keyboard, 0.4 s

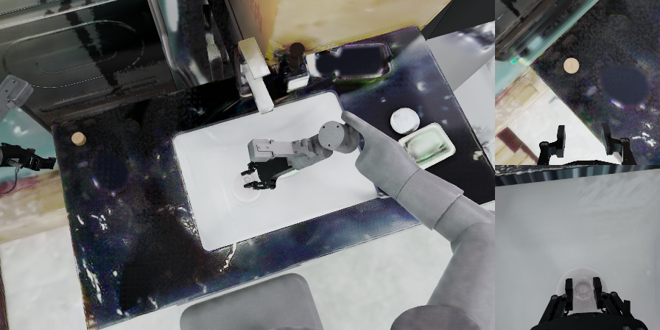R 4 965 286, -75 64 -16, -22 -1 98, 24. L -432 796 282, 13 94 32, 92 0 -38, 44. Camera 1084, 0 95 32, 100 0 0

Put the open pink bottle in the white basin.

R> f11 x15 L> d1
